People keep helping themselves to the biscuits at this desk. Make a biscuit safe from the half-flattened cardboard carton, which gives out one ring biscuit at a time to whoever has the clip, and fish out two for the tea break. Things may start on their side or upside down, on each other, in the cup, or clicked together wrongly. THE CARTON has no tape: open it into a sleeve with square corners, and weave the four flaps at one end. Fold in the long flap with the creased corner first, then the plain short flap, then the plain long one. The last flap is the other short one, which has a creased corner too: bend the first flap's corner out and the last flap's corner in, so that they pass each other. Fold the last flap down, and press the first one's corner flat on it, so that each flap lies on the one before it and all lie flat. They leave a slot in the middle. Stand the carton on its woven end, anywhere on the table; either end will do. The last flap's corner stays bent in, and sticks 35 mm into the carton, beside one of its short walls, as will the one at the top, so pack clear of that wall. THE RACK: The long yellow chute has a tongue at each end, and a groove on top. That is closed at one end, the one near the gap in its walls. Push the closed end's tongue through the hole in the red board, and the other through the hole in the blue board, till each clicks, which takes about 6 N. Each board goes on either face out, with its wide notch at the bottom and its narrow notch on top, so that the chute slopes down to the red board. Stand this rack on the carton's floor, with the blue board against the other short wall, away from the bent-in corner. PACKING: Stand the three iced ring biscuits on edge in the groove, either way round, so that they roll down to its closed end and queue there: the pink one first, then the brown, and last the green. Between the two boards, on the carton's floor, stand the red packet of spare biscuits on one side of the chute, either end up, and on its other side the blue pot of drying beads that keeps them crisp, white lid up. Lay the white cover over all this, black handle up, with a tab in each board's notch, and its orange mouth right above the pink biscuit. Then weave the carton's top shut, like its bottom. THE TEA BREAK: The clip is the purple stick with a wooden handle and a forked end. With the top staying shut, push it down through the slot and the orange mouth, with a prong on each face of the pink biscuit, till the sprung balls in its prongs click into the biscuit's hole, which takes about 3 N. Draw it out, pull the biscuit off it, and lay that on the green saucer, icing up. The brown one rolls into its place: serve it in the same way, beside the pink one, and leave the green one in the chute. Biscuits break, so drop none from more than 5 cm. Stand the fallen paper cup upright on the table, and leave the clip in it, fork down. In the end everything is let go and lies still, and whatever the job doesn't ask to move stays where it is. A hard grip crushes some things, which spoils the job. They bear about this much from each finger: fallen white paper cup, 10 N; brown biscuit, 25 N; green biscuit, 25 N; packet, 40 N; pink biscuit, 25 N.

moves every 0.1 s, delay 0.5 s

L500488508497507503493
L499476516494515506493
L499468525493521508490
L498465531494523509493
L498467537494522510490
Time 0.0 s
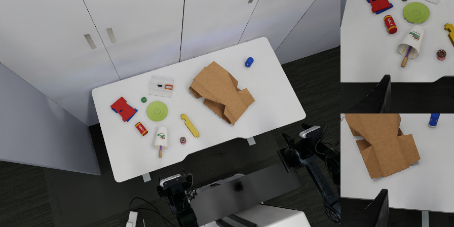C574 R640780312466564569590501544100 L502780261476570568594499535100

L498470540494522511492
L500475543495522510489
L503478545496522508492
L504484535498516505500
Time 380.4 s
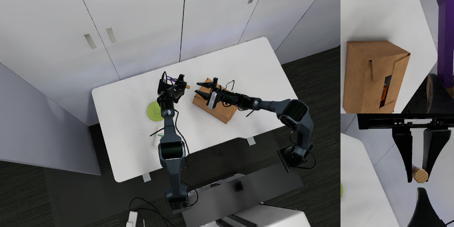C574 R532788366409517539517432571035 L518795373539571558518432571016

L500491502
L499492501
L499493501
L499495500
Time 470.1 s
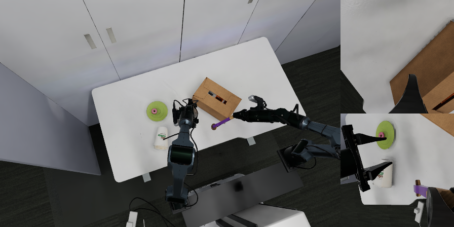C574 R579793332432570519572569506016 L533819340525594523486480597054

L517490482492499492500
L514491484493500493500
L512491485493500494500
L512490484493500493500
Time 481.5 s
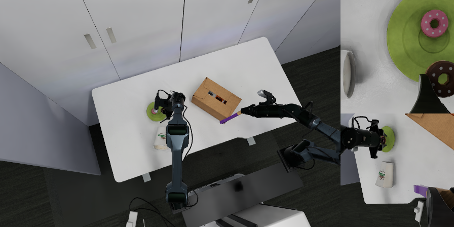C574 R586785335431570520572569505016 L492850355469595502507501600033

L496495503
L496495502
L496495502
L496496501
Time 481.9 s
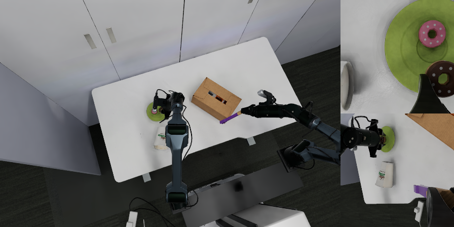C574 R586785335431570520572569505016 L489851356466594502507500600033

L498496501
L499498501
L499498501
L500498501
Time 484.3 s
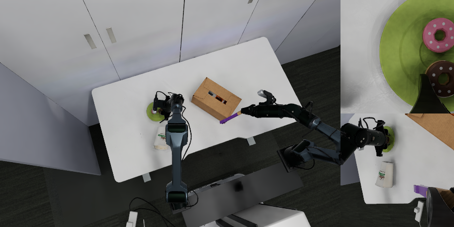C574 R586785335431570520572569505016 L488859356465594502506500600033

L500501499
hold
hold
hold
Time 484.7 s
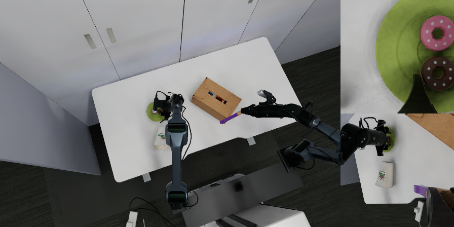C574 R586785335431570520572569505016 L488860357465594503506499600045

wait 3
L504486497499499500500
L509471495499498500500
L497461489499491497510
L486457484499485495510
L476460477498480492515
L470462472497478491511
L472463470498477490515
L476463469498478489510
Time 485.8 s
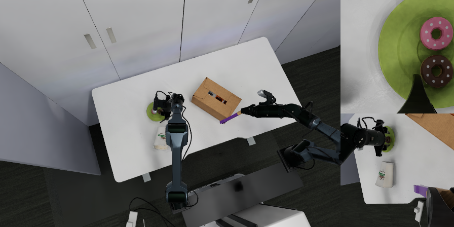C574 R586785335431570520572569505016 L489854356466594503504499600050

L480462469499478488515
L483461469499479488511
L486461468500479487507
L489460468501480486500
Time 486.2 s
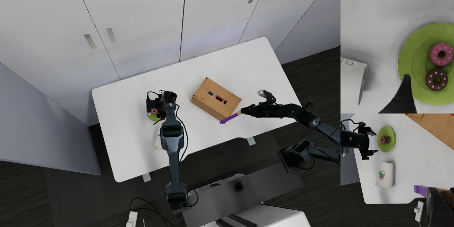C574 R586785335431570520572569505016 L481843350473596497484499599067

L494465469502480485500
L497469470502481485500
L504482473502481485500
L509493476502482485500
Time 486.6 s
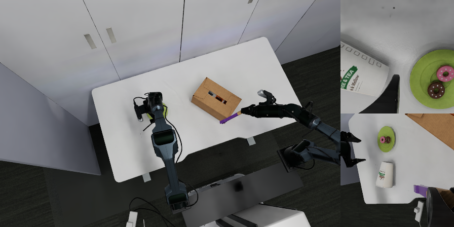C574 R586785335431570520572569505016 L472829340488599492457502590084

L514508478502481485515
L517518482502481485515
L518524485502479486507
L518526486501478488500
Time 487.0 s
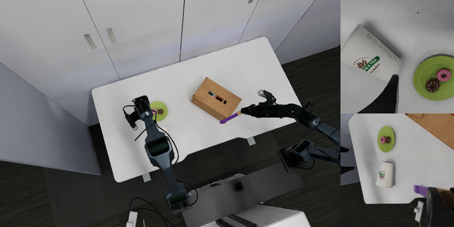C574 R586785335431570520572569505016 L468820332502600494440506580085

L517526485500477489500
L516526484499477490500
L515525483499476490500
L514524482498476491500
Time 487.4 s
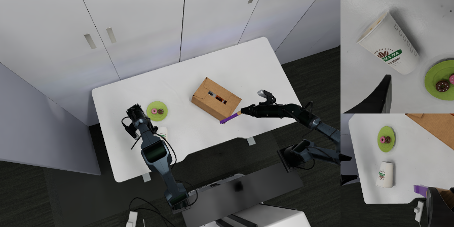C574 R586785335431570520572569505016 L472824323519598497427517566098

L510516489498483494500
L508514490498484495500
L507513489498484496500
L508513487497484495500
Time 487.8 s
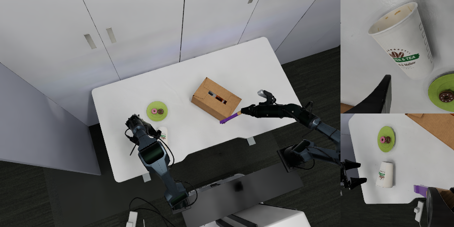C574 R586785335431570520572569505016 L477832318530595503416525548099

L506509491497488496500
L506507493498490497500
L505507494498491498500
L506507493498491498500
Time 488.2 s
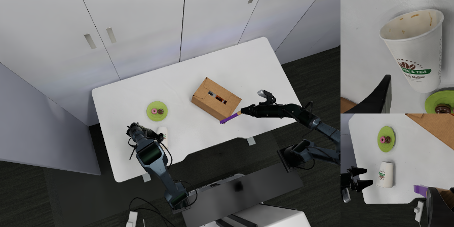C574 R586785335431570520572569505016 L479838313535593507410531530099

L505506493498491497500
L505506492497491497500
L505506493497491497500
L505506493498492498500
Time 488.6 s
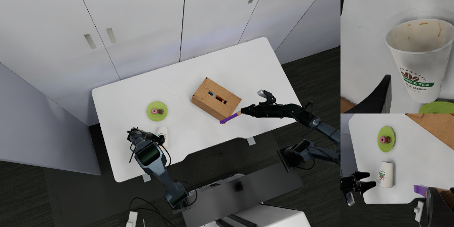C574 R586785335431570520572569505016 L481841309536593510408534518099

L505504495498494498500
L504502498499496498500
L504501499499497498500
L503501499499498498500
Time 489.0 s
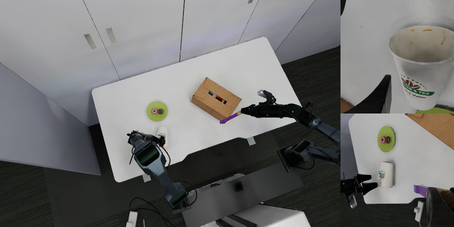C574 R586785335431570520572569505016 L481843307537592511407536511099

L503501499
L504501499
L503500500
L503500499
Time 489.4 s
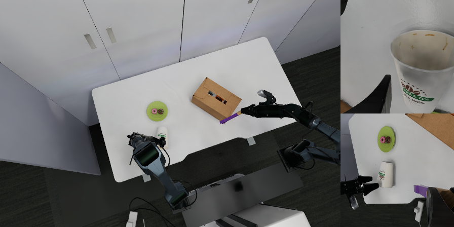C574 R586785335431570520572569505016 L482844306537592511407536507099

L503500499
L502500499
L502500499
L502500499
hold
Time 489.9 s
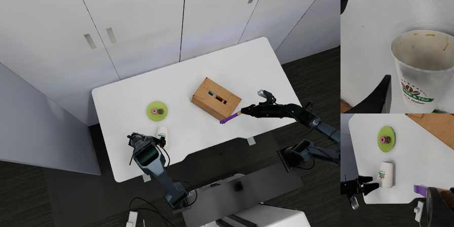C574 R586785335431570520572569505016 L482844306537592512407537505099

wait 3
L506510502
L511519504
L512523505
L509521506
L505518505502501502500
L501512504502501502500
